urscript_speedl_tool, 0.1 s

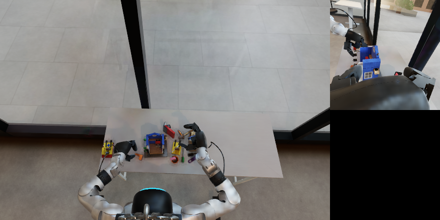R 102 904 326, -90 27 33, 29 -16 94, 77, tips -24 39 131, -28 126 125, -51 43 53. L -149 1054 275, 52 85 -6, 17 -3 99, 19, tips 19 69 125, 15 90 124, 47 33 51. Camera 1110, 1 89 45, 100 -2 0

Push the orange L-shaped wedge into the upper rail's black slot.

speedl(in_tool([0.000, 0.000, 0.000, 0.00, 0.00, 0.00]), a=5) # right
rq_move(44) # right
set_thumb([0.000, 0.000, 0.000]) # right
set_index([0.000, 0.000, 0.000]) # right
set_middle([0.000, 0.000, 0.000]) # right
speedl(in_tool([0.018, 0.008, 0.029, 0.09, 0.29, 0.12]), a=5) # left
rq_move(214) # left
set_thumb([0.000, 0.000, 0.000]) # left
set_index([0.000, 0.000, 0.000]) # left
set_middle([0.000, 0.000, 0.000]) # left
